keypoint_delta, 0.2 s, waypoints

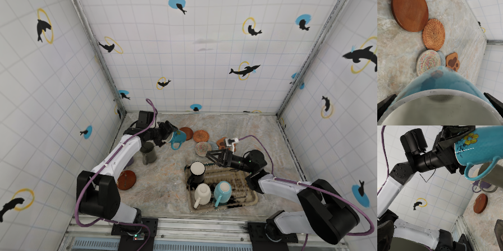R 82 618 368, -96 -8 27, 3 92 40, 96. L -96 650 511, 59 64 49, 59 -76 28, 80. Camera 864, -1 75 66, 100 1 0

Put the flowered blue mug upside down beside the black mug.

R495497504502498498499499499 L500466469511447480595406517
